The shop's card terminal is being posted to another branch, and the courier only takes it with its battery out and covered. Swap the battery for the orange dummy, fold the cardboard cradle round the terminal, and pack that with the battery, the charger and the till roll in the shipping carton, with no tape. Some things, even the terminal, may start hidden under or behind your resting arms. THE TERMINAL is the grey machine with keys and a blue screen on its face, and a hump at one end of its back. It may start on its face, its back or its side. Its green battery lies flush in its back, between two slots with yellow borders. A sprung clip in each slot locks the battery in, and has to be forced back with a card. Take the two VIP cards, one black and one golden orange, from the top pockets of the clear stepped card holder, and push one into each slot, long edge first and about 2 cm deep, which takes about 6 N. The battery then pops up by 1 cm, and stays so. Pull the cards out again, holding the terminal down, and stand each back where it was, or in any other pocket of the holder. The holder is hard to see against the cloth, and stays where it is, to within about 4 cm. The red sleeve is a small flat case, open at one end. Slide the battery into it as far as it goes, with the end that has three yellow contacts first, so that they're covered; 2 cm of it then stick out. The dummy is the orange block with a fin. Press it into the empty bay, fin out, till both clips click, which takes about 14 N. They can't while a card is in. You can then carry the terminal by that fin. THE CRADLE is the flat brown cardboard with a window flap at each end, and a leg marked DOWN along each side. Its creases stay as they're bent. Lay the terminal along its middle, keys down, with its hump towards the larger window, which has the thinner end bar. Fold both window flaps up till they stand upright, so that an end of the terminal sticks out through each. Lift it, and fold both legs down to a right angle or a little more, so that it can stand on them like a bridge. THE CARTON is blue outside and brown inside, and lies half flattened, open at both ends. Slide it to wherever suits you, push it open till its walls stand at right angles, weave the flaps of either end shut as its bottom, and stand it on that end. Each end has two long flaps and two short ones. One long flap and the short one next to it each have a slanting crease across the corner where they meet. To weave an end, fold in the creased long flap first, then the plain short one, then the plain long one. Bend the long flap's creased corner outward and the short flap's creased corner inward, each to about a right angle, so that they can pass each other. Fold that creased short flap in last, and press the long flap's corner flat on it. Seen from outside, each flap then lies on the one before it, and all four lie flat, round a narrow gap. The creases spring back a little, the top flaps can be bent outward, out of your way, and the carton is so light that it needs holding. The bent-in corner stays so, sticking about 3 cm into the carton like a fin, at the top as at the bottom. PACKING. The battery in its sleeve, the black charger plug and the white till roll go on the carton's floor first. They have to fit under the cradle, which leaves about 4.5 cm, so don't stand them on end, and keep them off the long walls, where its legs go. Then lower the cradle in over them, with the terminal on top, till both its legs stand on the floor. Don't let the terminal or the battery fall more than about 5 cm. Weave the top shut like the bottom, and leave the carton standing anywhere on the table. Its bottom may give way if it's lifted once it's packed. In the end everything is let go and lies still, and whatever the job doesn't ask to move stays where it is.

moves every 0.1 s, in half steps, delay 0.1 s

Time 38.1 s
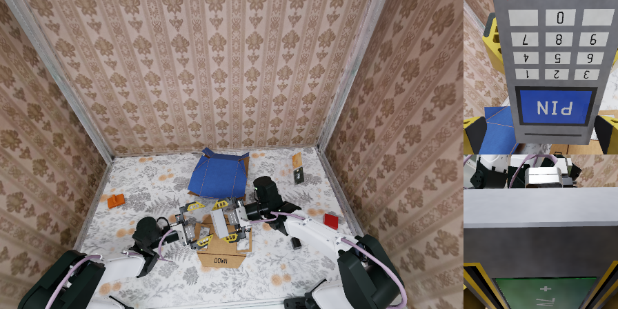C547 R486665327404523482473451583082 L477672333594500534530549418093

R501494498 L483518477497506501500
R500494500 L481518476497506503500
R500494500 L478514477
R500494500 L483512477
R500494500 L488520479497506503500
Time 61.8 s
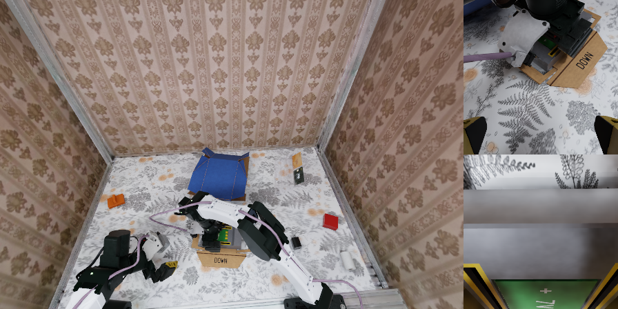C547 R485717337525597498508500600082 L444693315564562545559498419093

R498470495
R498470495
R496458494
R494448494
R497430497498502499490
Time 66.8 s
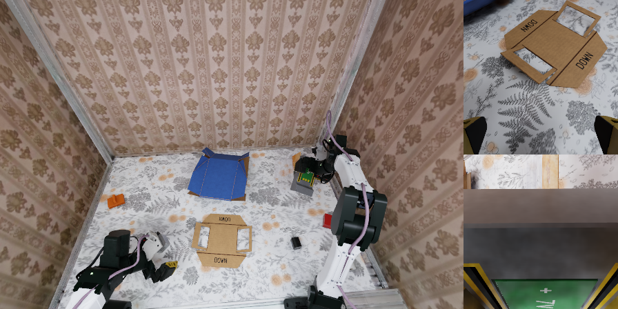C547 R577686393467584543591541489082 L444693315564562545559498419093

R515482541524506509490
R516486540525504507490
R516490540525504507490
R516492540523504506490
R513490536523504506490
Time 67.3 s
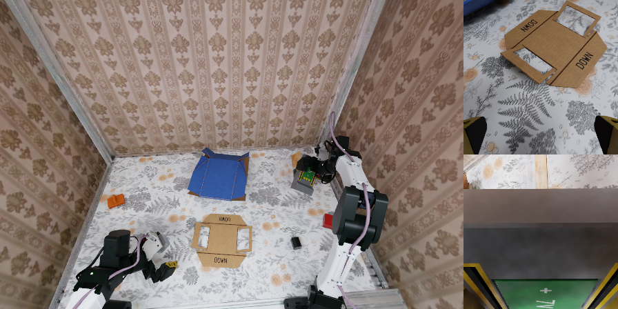C547 R579687395467582546589544486082 L444693315564562545559498419093

R509486535522502504490
R508482532523500502490
R508480532523500502490
R506480532523498502490
R506480530523498502490
R506480530523498502490
R506480530523498502490
R506480530521498501490
R506480530521498501490
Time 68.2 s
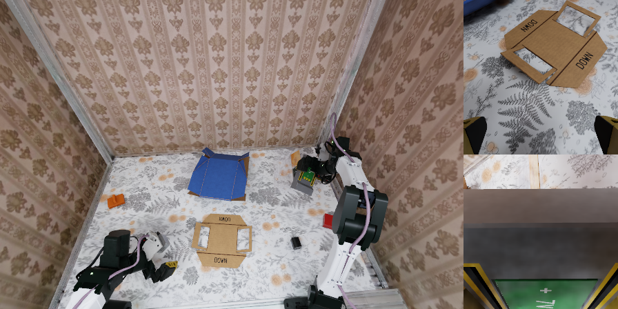C547 R579688395467582547588545485082 L444693315564562545559498419093

R506480530521498501490
R506480530521498501490
R506480530521498501490
R507480528521498501490
R506480525519500500490
R505482523517500500490
R503482520515500499490
R504482518513500498490
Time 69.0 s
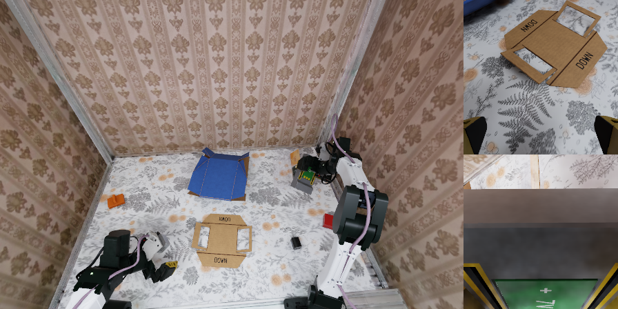C547 R579687397465579550587547487082 L444693315564562545559498419093

R505482517511500498490
R505482517511500498490
R505482517511500498490
R505482517511500498490
R505482517511500498490
R505482517511500498490
R504482514511500500490
R504484512509500499490
R502488507506500500490
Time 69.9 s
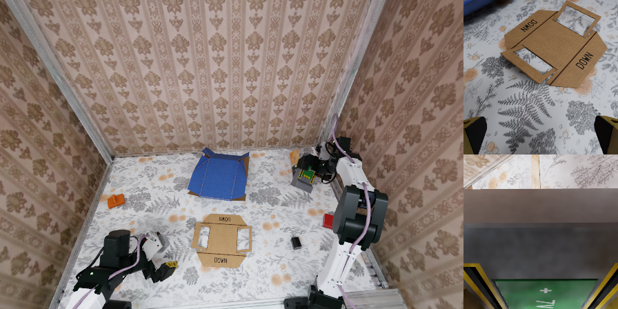C547 R580687398466578552588547488082 L444693315564562545559498419093

R501488504
R501490504
R501490503
R501490504
R501490504
R499490502
R499490502
R499490502
R499490502
R499490502
R499490502
R499492502
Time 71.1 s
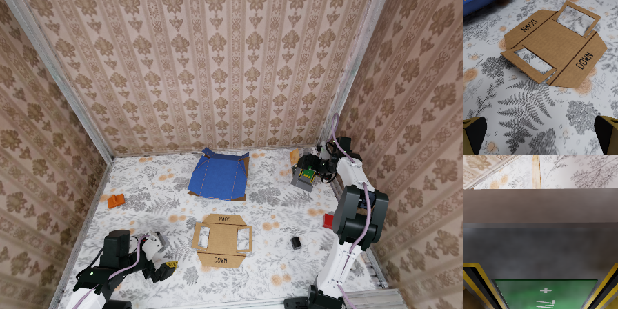C547 R580686399466578553588547489082 L444693315564562545559498419093

R500492500
R500492500
R500492500
R500494500
R500494500
R500494500
R500492500
R503486492
R505480485
R509466469
R512454453
R488440438501488492490
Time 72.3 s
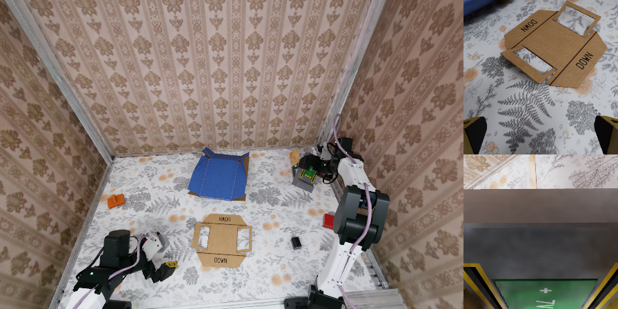C547 R581687399465577553587548488082 L444693315564562545559498419093

R459430430499476485490
R428440428495464479490
R410462425490456475490
R425482437489464477490
R432492435488464474490
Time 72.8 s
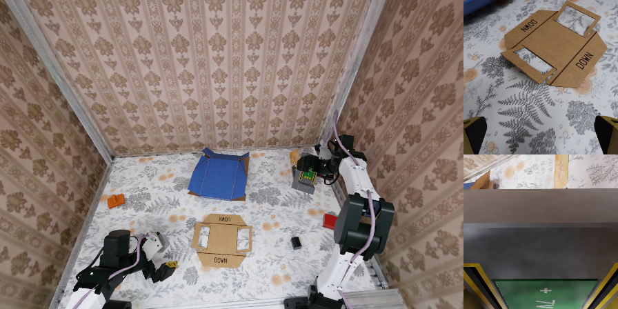C547 R574678390463579549591542501082 L444693315564562545559498419093

R439496432487464470490
R454496439489472473490
R442494435489466471490
R438496429488464468490
R453496436489470473490
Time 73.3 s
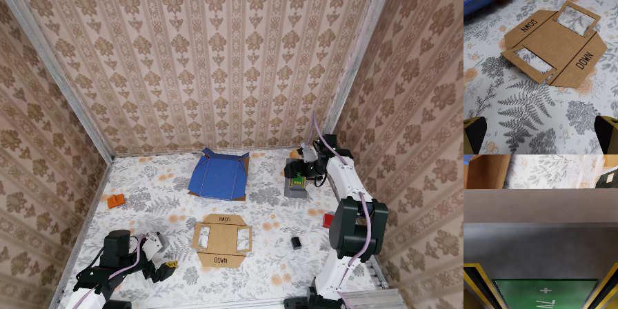C547 R562678385462584539592534516082 L444693315564562545559498419093

R448500433489468471490
R449502429488466468490
R461502435489472471490
R452500432489468471490
R451504428490466469490
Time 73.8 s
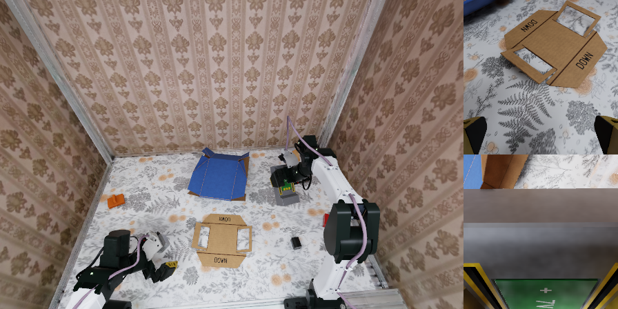C547 R548680377465589528590524536082 L444693315564562545559498419093

R464502434490470469490
R459504430490468469490
R459504430489466466490
R472502437490472469490
R464506434491468467490
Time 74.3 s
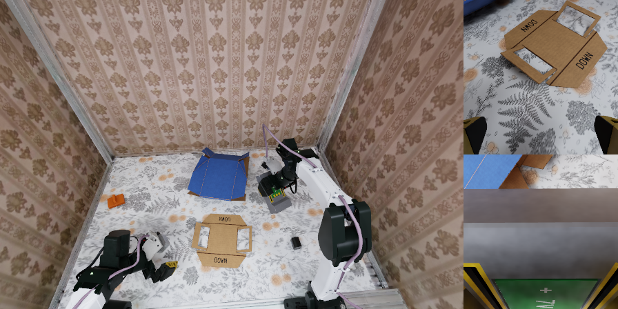C547 R535682370470594519583516553082 L444693315564562545559498419093

R464510434491466465490
R476508443491470467490
R468514440489468466490
R468520440488466462490
R479520450489472464490
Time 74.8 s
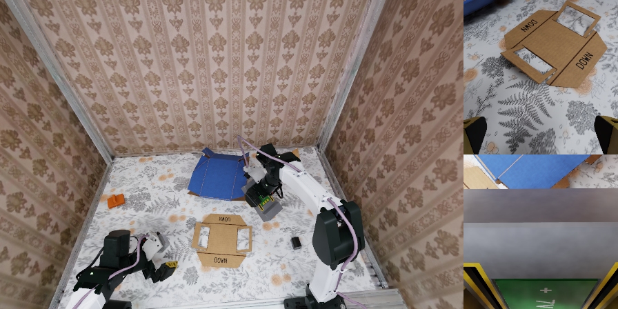C547 R523684362476596512572509569082 L444693315564562545559498419093

R469522449489468464490
R469522451490466462490
R481516459492470463490
R472520454490466462490
R473522450491464461490
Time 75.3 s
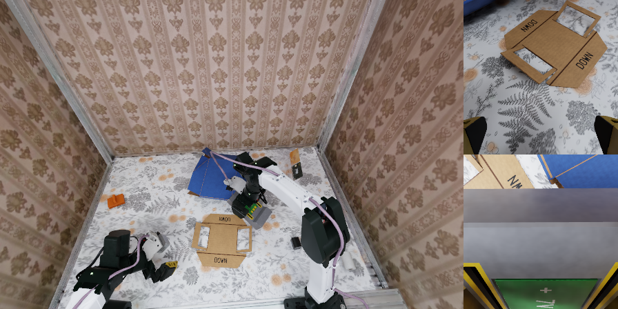C547 R510689355485599505558505581082 L444693315564562545559498419093

R484520456493468461490
R479524450491466461490
R480524448491464459490
R488520457493468459490
R483524452493466459490
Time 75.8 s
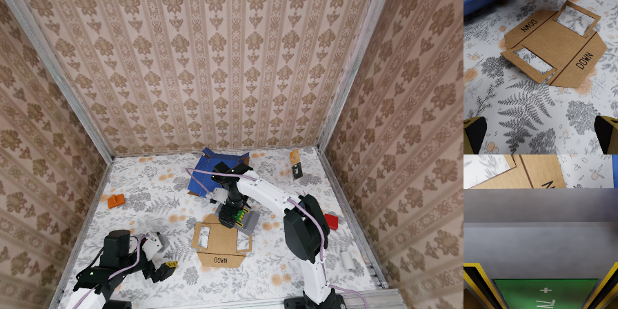C547 R498694348495600500541502591082 L444693315564562545559498419093

R484526450492464457490
R492522457494466457490
R495526456494466457490
R504524459494468457490
R508520465496470458490
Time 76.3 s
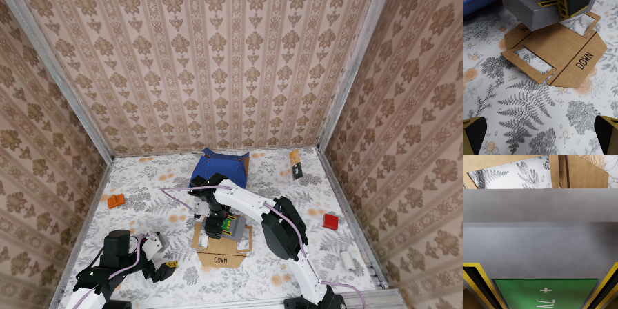C547 R486701341504600497524501597082 L444693315564562545559498419093

R512518466495472460490
R527510471496478463490
R538510477498482465490
R544510484499486468490
R543512486499486468490
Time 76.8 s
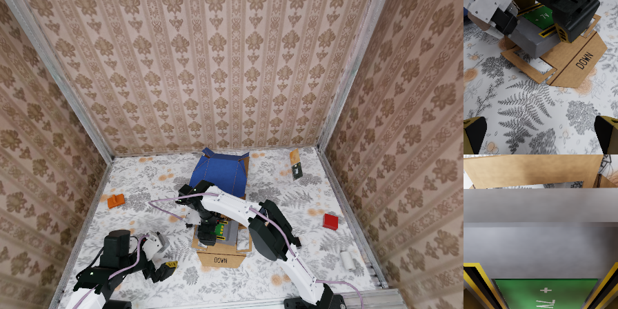C547 R480705338510599497514502599082 L444693315564562545559498419093

R541516485499486468490
R540514484499488468490
R540514484500488470490
R541514487501488473490
R540516489501490473490
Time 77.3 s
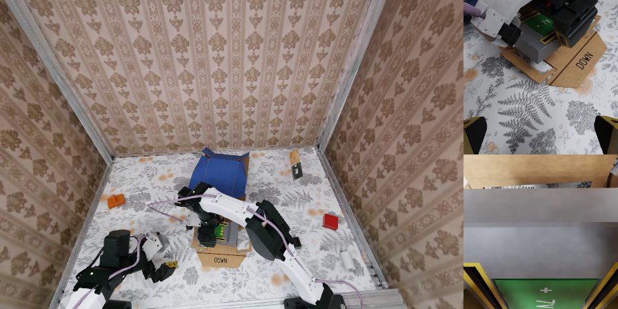C547 R480708337512599496513502599082 L444693315564562545559498419093

R540516489501490473490
R540510489501490473490
R542510489501490473490
R543510488499490472490
R543510488499490472490
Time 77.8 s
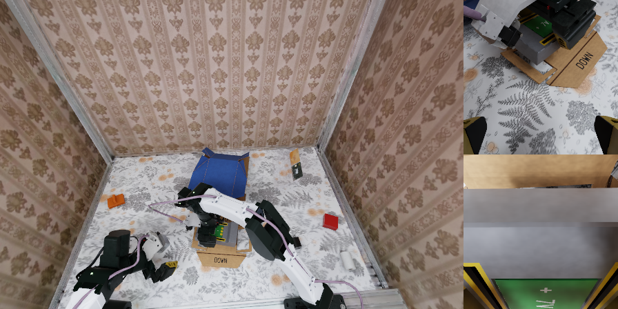C547 R480709337512599496513502599082 L444693315564562545559498419093

R543508488499490472490
R543508488499490472490
R543508488499490472490
R543508488499490472490
R543508488499490472490
R541506487499490474490
R539502486498494476490
R534496487498496480490
R532494488497498484490
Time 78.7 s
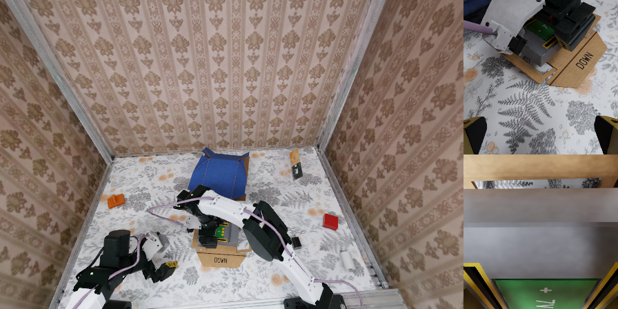C547 R481710337517598499510500600082 L444693315564562545559498419093

R530494487496498486490
R528496487495498485490
R528494487496498486490
R527494489496498486490
R527494489496498486490
R527494489496500486490
R528494487496500488490
R526494486496500488490
R526494486496500488490
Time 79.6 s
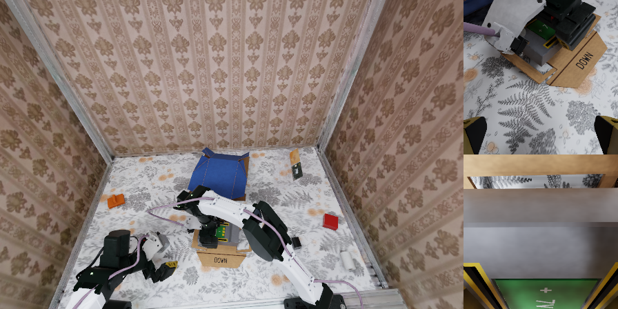C547 R482711337519598499509499600082 L444693315564562545559498419093

R525492490496500488490
R525492490496500488490
R525492490496500488490
R523492489496500488490
R523492489496500488490
R522492491498500489490
R518492492497500490490
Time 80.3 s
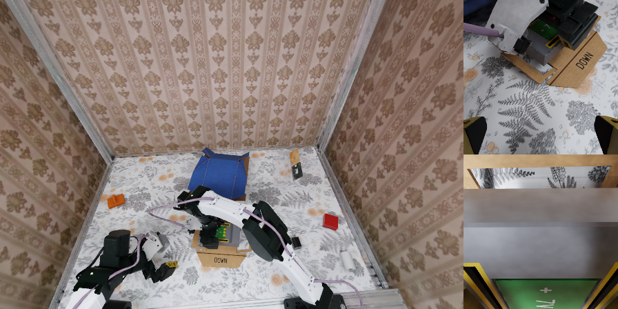C547 R483711337520598498509500600082 L444693315564562545559498419093

R518492492497500490490
R518492492497500490490
R517492493498500493490
R515494493498500493490
R515494493498500493490
R515494493498500493490
R515494493498500493490
R515494493498500493490
R515494493498500493490
R513494494498500493490
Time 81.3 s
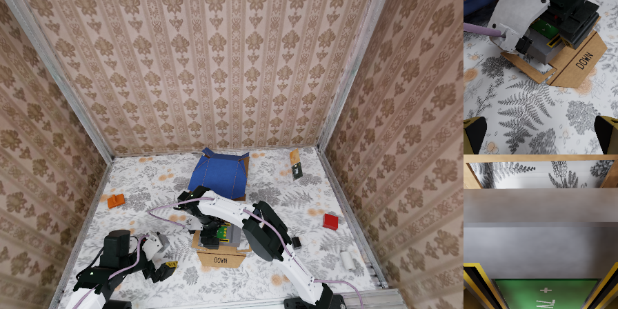C547 R484711337521598498509500600082 L444693315564562545559498419093

R510494495
R505496498
R503496499
hold
hold
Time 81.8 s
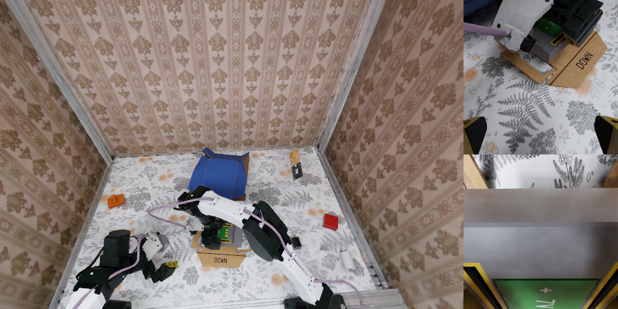C547 R485710336524597497509501600082 L444693315564562545559498419093

hold
R500502500
R499508502
R499514502500498500490
R499518504
R498522506
R495526507502496501490
R495528509
R492530512
